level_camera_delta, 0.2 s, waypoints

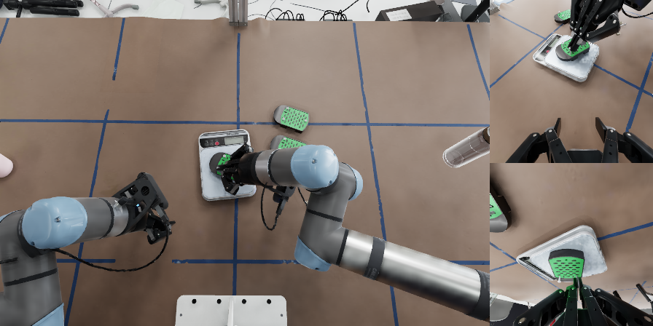R -50 712 235, -61 76 24, -36 0 -93, 6. L -196 731 127, 31 93 21, 57 0 -82, 71. Camera 786, 1 94 33, 100 -1 0

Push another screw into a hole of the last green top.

R500502500499500501496 L500500500500499499500
